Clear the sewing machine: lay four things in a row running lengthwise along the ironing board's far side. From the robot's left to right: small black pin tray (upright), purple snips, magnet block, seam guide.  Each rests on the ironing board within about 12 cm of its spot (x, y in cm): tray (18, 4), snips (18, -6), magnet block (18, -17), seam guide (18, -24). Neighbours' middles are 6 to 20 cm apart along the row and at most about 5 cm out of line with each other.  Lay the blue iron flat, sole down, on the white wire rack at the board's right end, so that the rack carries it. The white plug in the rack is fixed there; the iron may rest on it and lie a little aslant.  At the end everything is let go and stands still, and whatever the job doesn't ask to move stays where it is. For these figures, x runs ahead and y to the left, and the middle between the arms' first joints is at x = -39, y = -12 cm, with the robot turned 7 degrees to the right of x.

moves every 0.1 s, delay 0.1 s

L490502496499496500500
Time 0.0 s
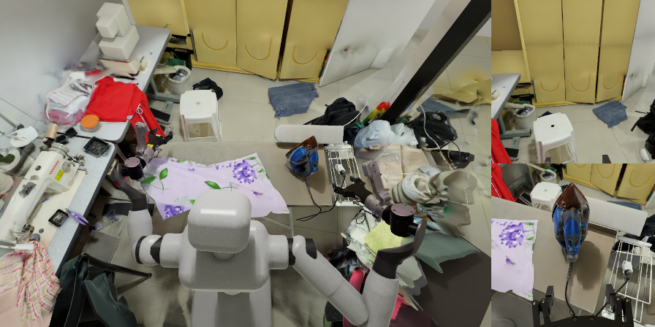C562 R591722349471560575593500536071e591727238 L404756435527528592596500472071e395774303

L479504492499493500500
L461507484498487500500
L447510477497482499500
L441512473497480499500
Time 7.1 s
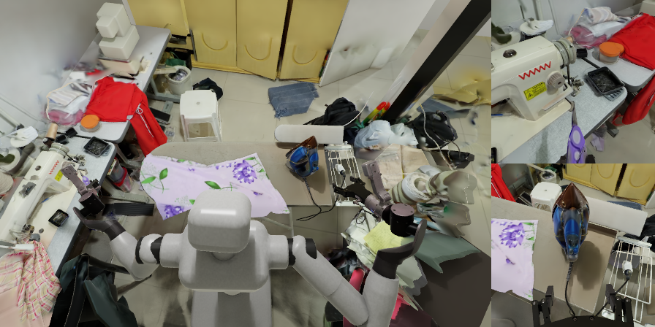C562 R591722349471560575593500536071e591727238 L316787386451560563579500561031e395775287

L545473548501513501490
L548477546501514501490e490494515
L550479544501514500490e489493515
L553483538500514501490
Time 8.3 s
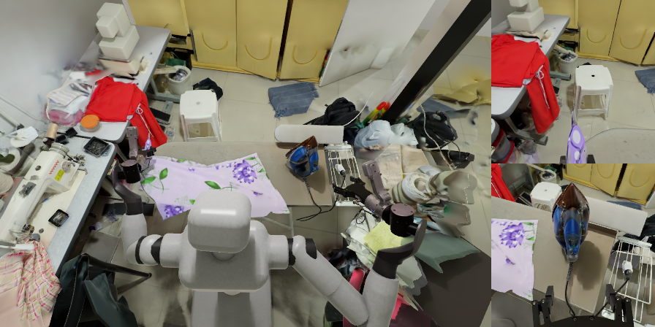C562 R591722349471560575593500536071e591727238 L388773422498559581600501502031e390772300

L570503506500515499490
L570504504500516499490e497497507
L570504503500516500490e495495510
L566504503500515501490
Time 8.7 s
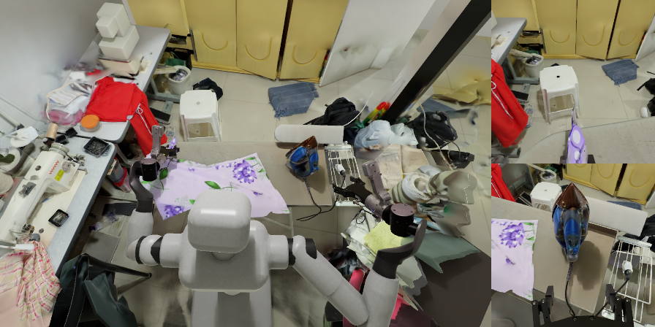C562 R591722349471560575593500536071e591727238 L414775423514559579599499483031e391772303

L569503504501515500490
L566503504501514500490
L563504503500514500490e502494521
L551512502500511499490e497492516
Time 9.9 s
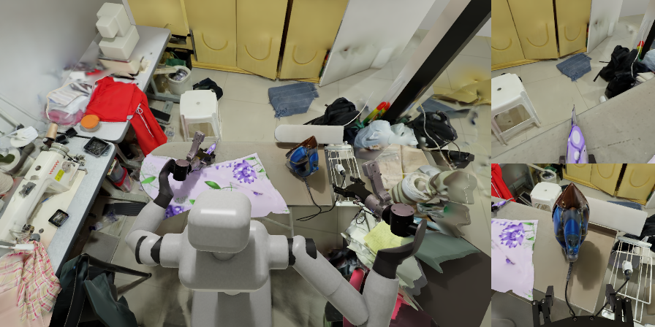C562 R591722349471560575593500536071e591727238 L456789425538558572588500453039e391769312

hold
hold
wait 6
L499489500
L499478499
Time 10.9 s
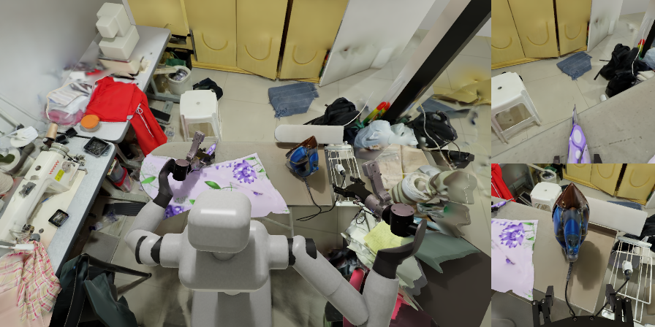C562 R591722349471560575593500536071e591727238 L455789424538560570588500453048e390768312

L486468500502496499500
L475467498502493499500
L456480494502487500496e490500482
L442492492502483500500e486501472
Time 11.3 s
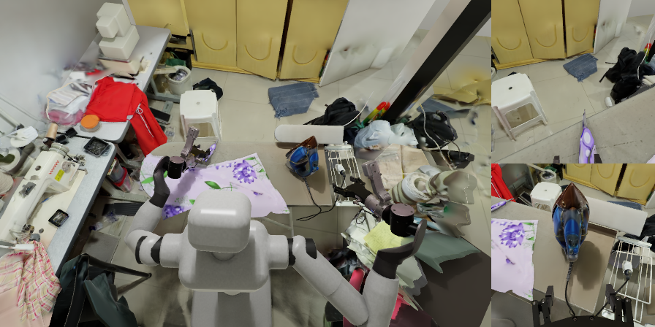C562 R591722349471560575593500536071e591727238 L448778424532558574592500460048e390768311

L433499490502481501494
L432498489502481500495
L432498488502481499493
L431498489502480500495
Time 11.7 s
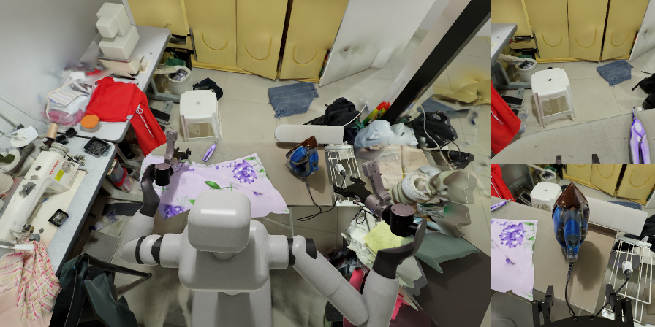C562 R591722349471560575593500536071e591727238 L417776420508556583599502489040e386769298

L432498489501480500494e492497478
L433498489501481499500e490495481
L430498488502481501492
L431500486502481501494
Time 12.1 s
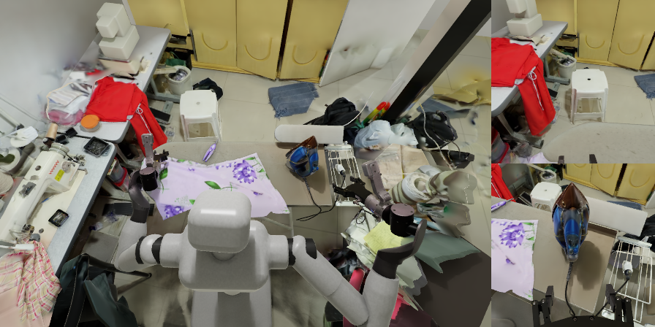C562 R591722349471560575593500536071e591727238 L390775416485554583599502517033e384769290

L432504483501481501492
L432507481500481500494
L434510478499482500492e496496486
L435511476499483501494e494495486
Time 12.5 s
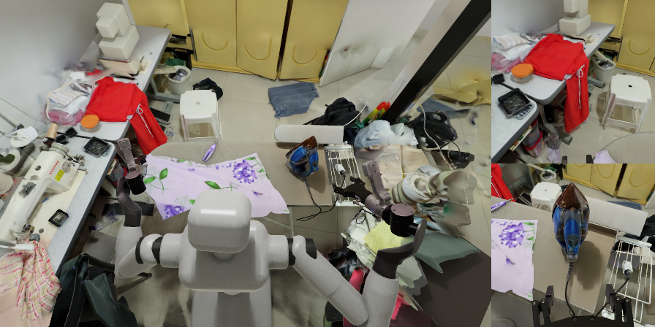C562 R591722349471560575593500536071e591727238 L362777409463553576591502542024e385769284

L435514474499484502500
L437517472499484502500
L439520469497485502500
L441522467497485501500
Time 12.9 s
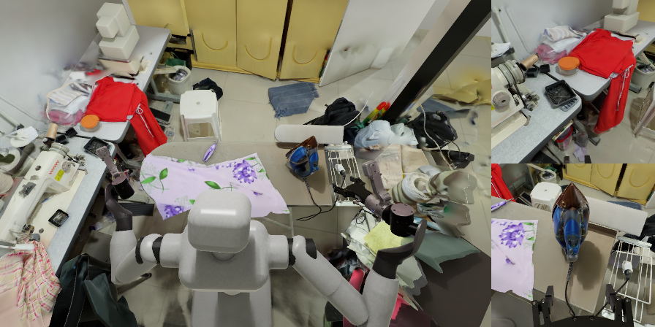C562 R591722349471560575593500536071e591727238 L337783398446553565579506561021e383768279

L443524465497486502500
L445526464496487502500
L447529463496488502500
L448528462496489502500
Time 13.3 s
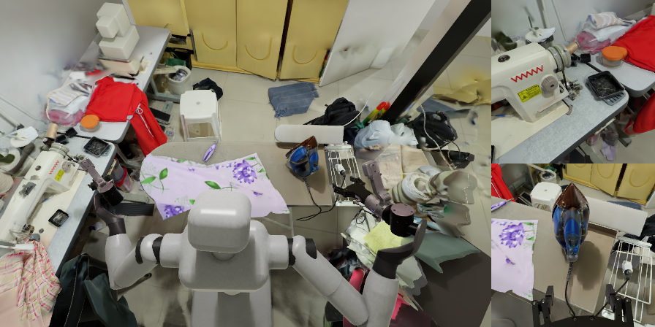C562 R591722349471560575593500536071e591727238 L317792386435554553568510573021e383767276

L450531459495490502500
L451532458495490502500e500499497
L455534458494491502500e500500499
L458534459495491501500
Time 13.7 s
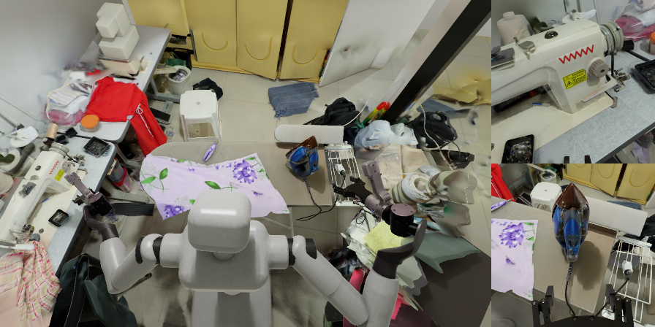C562 R591722349471560575593500536071e591727238 L295806369426555538555519581021e381765274

L465529465496493501500
L470523470496494501500
L479516479497496501500
L486511486498497501500
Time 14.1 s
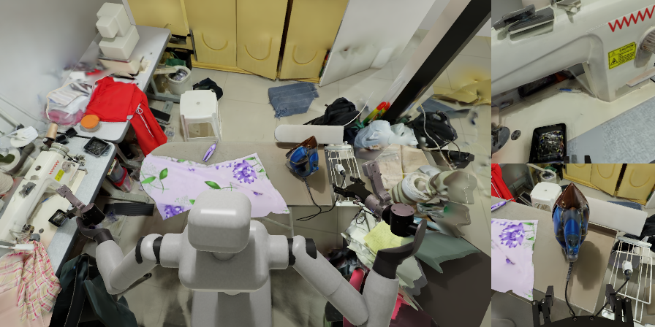C562 R591722349471560575593500536071e591727238 L283815358422556529549523584021e380764274

L493505494
L498501499
hold
hold
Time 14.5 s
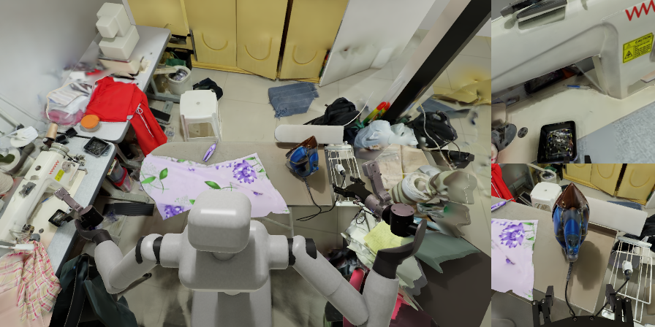C562 R591722349471560575593500536071e591727238 L281817355422556527547525585021e379764276

hold
L492504503
L485509505
L480513506
L479514507
L482512506
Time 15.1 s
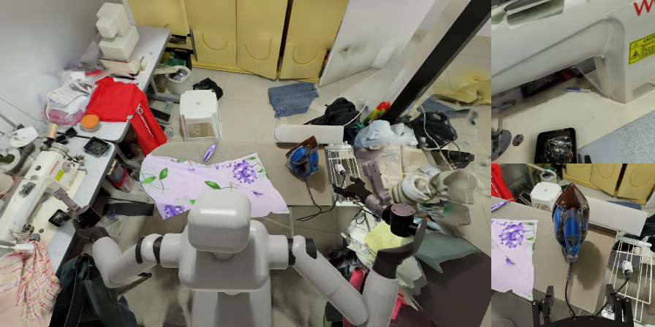C562 R591722349471560575593500536071e591727238 L274822358421555528547525585021e377763282

L484511505
L487510504500500499495
L489509503500500499495
L492505502500499500481
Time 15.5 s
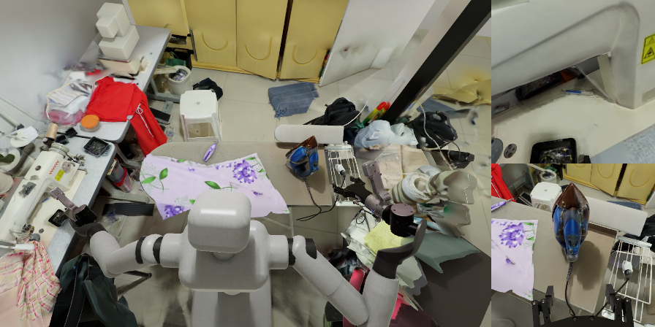C562 R591722349471560575593500536071e591727238 L269825360422556528547524585018e374761289

L496503502500499500483
L498501501500500500492
hold
hold
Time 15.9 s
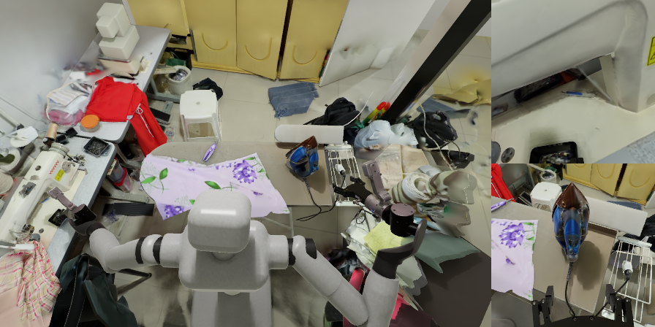C562 R591722349471560575593500536071e591727238 L267826360422556527547524585002e374760292

hold
L502491499
L504481499
L509473501501501501498
L514470502501502501498
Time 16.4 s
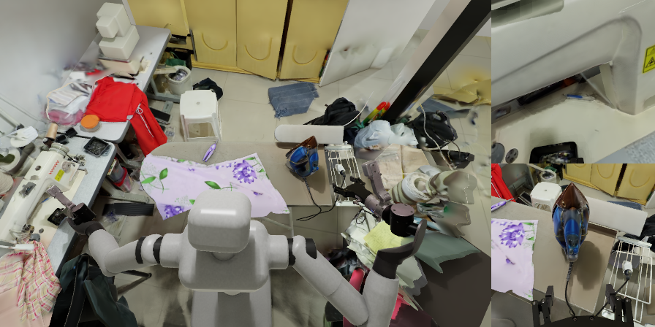C562 R591722349471560575593500536071e591727238 L269819361422556528547524585002e374760287

L524472508500504500498
L531472513500506500498
L540468518500508500498
L545465520500509500498
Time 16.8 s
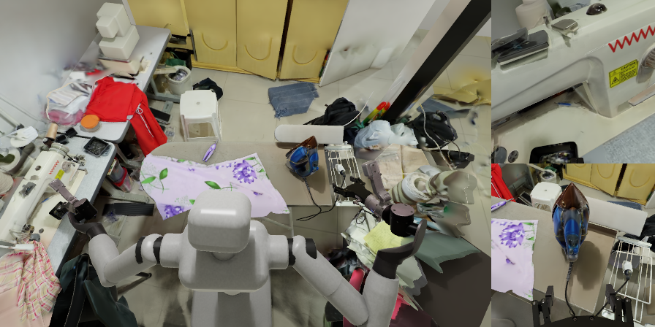C562 R591722349471560575593500536071e591727238 L281807366424556533554525581002e376761279

L545464522501509500498
L544466520501508500498
L537471517501507500498
L530476514500506500498
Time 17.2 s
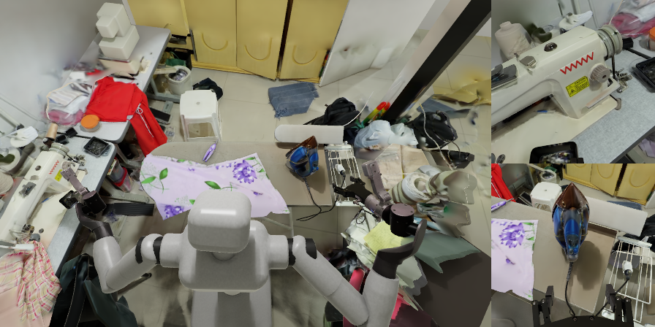C562 R591722349471560575593500536071e591727238 L297795373428556542562524574002e378762274

L520483509500504501498
L514488506501503501498e505504500
L507495502e504504501
L502499500
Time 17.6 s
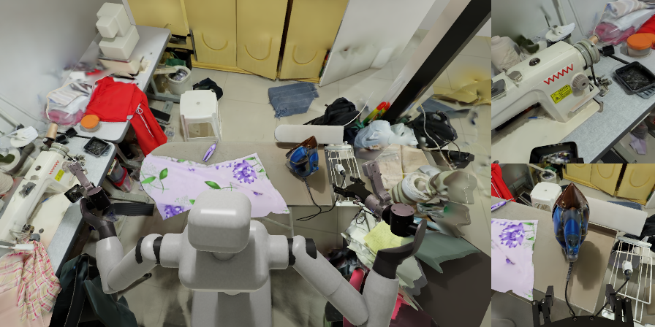C562 R591722349471560575593500536071e591727238 L305789377431555546567525570002e379763273

hold
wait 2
L508496508500502499498
L517492516500505499498
L532486531500510500498
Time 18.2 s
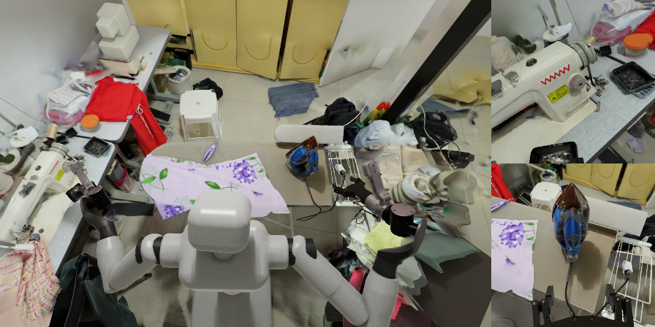C562 R591722349471560575593500536071e591727238 L309788380433556548569524569002e379763275

L542482542500514501498
L550479547501516501498
L552480546501516500498
L556481544500517500498
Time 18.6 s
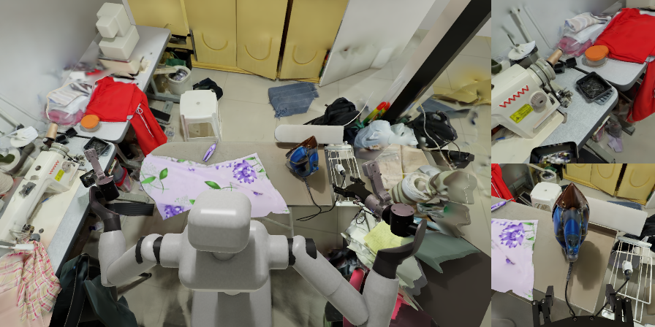C562 R591722349471560575593500536071e591727238 L325782395442556559580524555002e377762280

L557482542500517500498e485487518
L560484539500518500498e485486517
L560486535500518502498
L564490531501518501498
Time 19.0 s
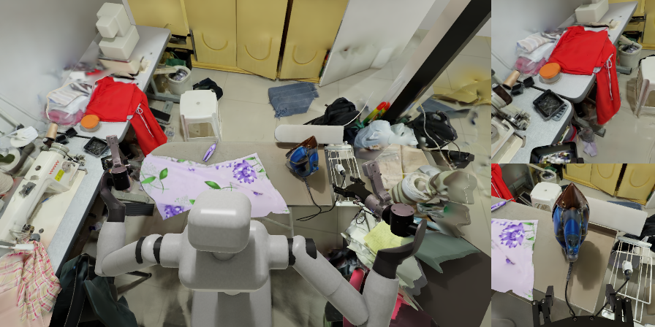C562 R591722349471560575593500536071e591727238 L349776411459556572591524534002e372759287

L566492527500518500498
L567494522500517500498
L569495519501517500498e494491518
L571500514500518500498e494491516
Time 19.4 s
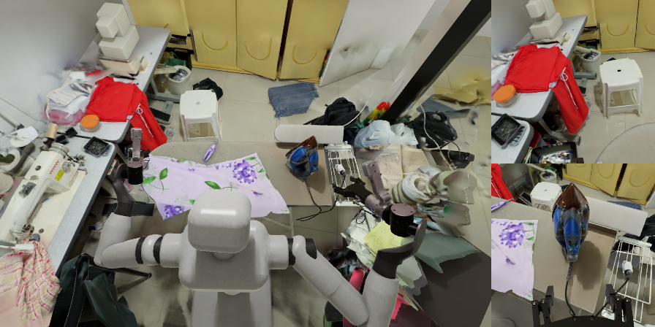C562 R591722349471560575593500536071e591727238 L381773422481556581597523507002e371757295

L569501509500517501498
L571503507500517501498
L573504506500517500498
L570504505500516500498
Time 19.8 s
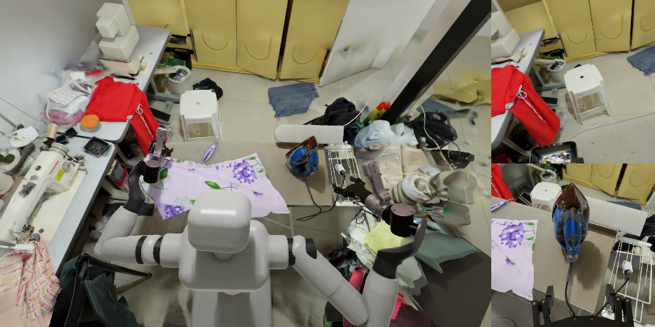C562 R591722349471560575593500536071e591727238 L405774424498556583596525486002e371756302

L568504505500516500498e507500523
L557512504500514499498e506499519
L545518504501511500498
L525526502500506500498
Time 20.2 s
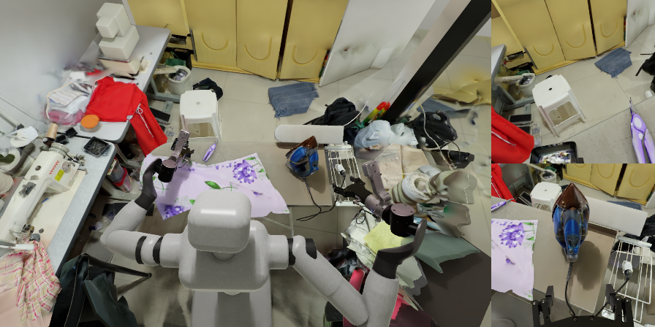C562 R591722349471560575593500536071e591727238 L432779426517555582590525465002e374757309

L512529500
L502524500
L502519498
L501509499499500500514
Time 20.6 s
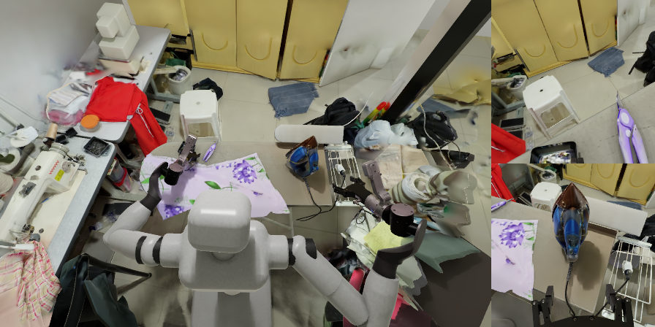C562 R591722349471560575593500536071e591727238 L435787427518555581590524463002e376758310

L501505499499500500513
L501502499500500500510
L500502499
L501502499
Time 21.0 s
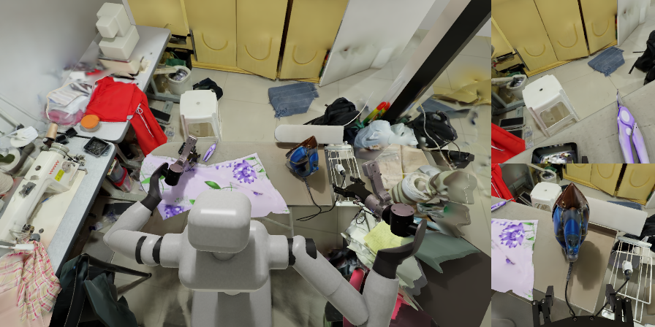C562 R591722349471560575593500536071e591727238 L435788427518555581590524463014e376758309

L501502499
L500502499
hold
hold
hold
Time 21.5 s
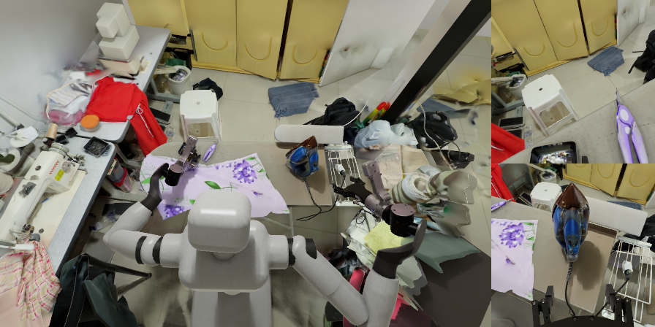C562 R591722349471560575593500536071e591727238 L435789426519555581590524463014e376758309

hold
L500489499
L501478498
L488468499501497499505
L475465500502494498505
L454476500502488497512
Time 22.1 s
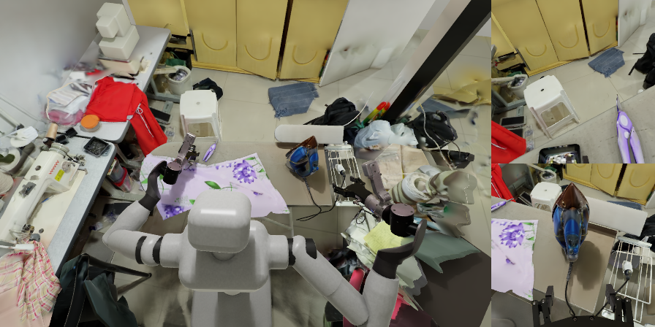C562 R591722349471560575593500536071e591727238 L431778425516555582591523467017e375757307

L440488499502484496509
L432494498502483495515
L431493497502483495510
L429493497502482495516
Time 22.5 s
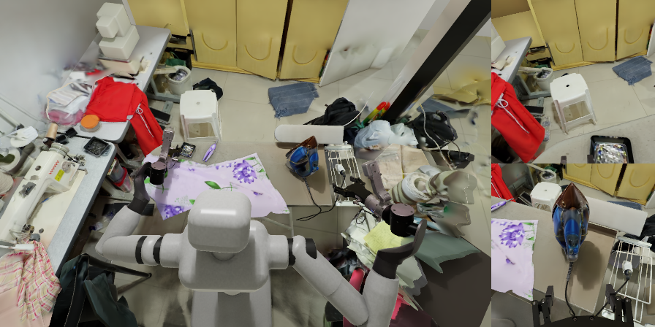C562 R591722349471560575593500536071e591727238 L406774425500552586598516490034e371756300

L429494497502482495511
L429494495501482495517
L430493492501482496512
L431493488502483496517
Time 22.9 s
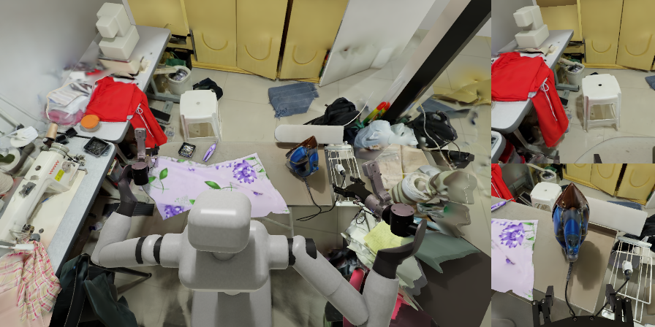C562 R591722349471560575593500536071e591727238 L377772423482551584598510516053e370756293

L433494484501483496511
L433495480500483496512e506508489
L435495478501484496508e507508490
L435496474501484496505
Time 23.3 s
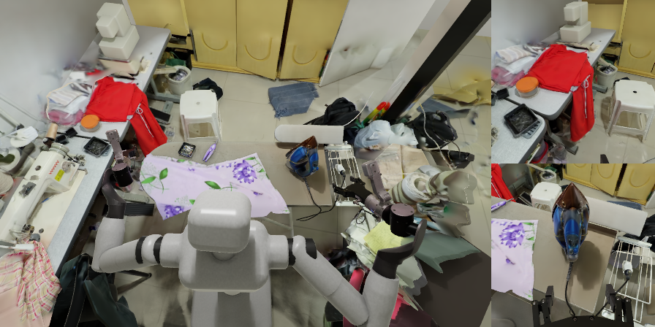C562 R591722349471560575593500536071e591727238 L353769418467551580593505536067e370757289

L436496471500484497500
L438495469500485498500
L439496468500485497500
L440496465499485497500
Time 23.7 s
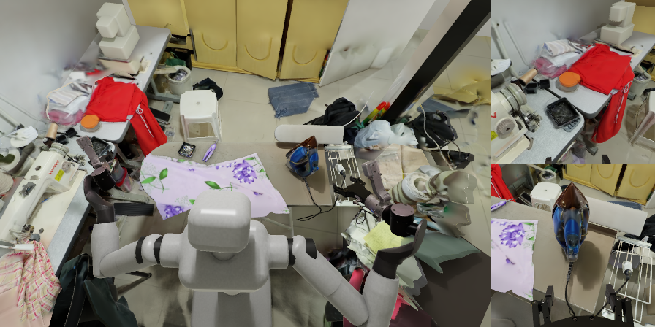C562 R591722349471560575593500536071e591727238 L327767406452552571583501555069e371757285

L441496464499486498500
L441496463499486498500
L442495461499486498500
L443494460499487498500
